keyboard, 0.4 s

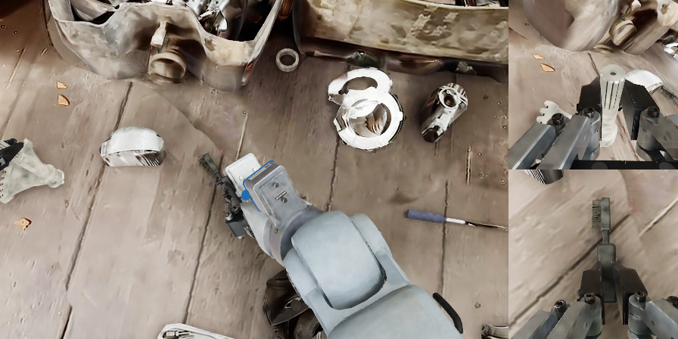R -20 732 237, -37 79 49, 80 0 60, 11. L -310 640 268, 62 32 72, 78 -40 -49, 16. Camera 747, 2 94 35, 100 -2 0

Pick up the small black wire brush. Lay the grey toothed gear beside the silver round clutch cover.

R> f1 x11 L> d1 f8 x16
